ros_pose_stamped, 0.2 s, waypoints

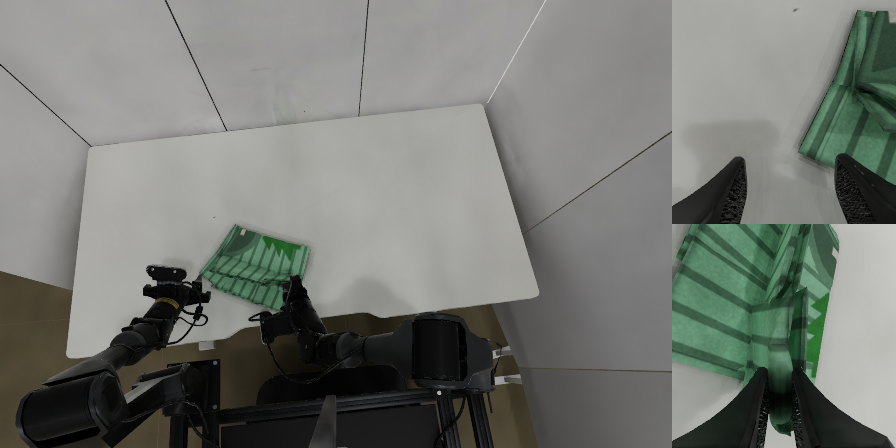R 188 75 90, 65 34 -68, 72 -2 69, 12. L 235 323 65, 65 -1 -76, -16 -98 -13, 50. Camera 19 -30 983, 34 -2 -94, -6 -100 0
right_pose: {position: {x: 0.1879, y: 0.0755, z: 0.0901}, orientation: {x: 0.606, y: 0.686, z: 0.375, w: 0.143}}
right_gripper: {position: 0.0115}
left_pose: {position: {x: 0.2354, y: 0.3226, z: 0.0651}, orientation: {x: -0.934, y: 0.095, z: -0.343, w: 0.032}}
left_gripper: {position: 0.0498}

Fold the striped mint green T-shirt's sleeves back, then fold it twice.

right_pose: {position: {x: 0.1895, y: 0.0729, z: 0.0857}, orientation: {x: 0.605, y: 0.683, z: 0.380, w: 0.154}}
right_gripper: {position: 0.0000}
left_pose: {position: {x: 0.2490, y: 0.3723, z: 0.1035}, orientation: {x: -0.930, y: 0.006, z: -0.356, w: 0.093}}
